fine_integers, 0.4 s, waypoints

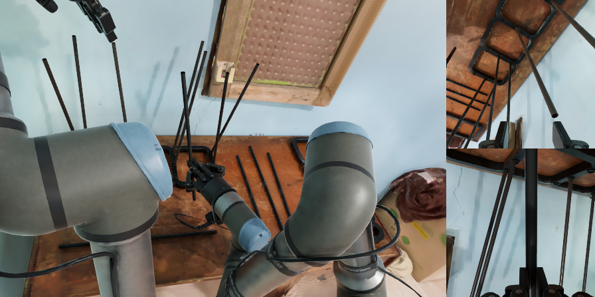R 514 15 208, 91 36 -18, -39 91 -13, 11. L 679 249 514, 23 -38 -90, 85 52 -1, 46. Camera -110 198 920, 67 -28 -69, -20 -96 20
51384,1525,20815,-4385,17026,1812,1068,67881,24924,51380,13292,23826,-3179,4624

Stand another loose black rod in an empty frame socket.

51716,1432,21803,-3458,16462,1943,35,67440,24434,51568,13394,23681,-3151,4642
